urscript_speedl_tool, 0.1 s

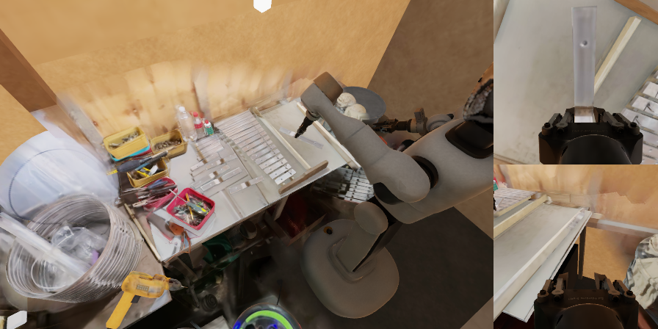R 714 929 924, -62 57 54, 65 -1 76, 45. L 281 952 881, -23 96 15, -54 0 -84, 33. Camera 1079, -1 81 58, 100 1 0

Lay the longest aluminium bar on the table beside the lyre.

speedl(in_tool([0.000, 0.000, 0.000, 0.00, 0.00, 0.00]), a=5) # right
rq_move(141) # right
speedl(in_tool([0.065, -0.111, 0.023, 0.05, -0.01, 0.31]), a=5) # left
rq_move(255) # left
